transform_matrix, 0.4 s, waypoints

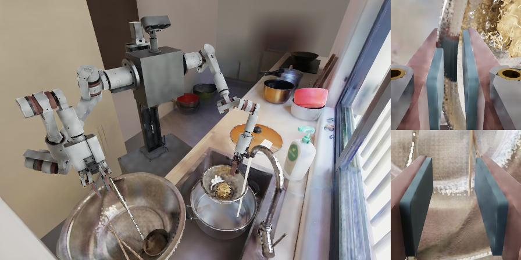R 476 -536 195, 24 1 -97, 0 -100 -1, 25. L 626 -15 32, 8 -44 -90, 16 -88 45, 9. Camera 979 -579 713, -61 55 -56, 67 74 0
right matrix: 0.970 -0.001 0.245 0.476 -0.003 -1.000 0.008 -0.536 0.245 -0.008 -0.970 0.195; gripper: 0.025
left matrix: 0.983 0.164 0.080 0.626 0.182 -0.880 -0.439 -0.015 -0.002 0.446 -0.895 0.032; gripper: 0.009

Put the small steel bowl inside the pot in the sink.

right matrix: 0.971 -0.001 0.240 0.476 -0.001 -1.000 -0.001 -0.536 0.240 0.001 -0.971 0.195
left matrix: 0.984 0.160 0.078 0.641 0.178 -0.892 -0.415 -0.038 0.003 0.422 -0.906 -0.102; gripper: 0.000
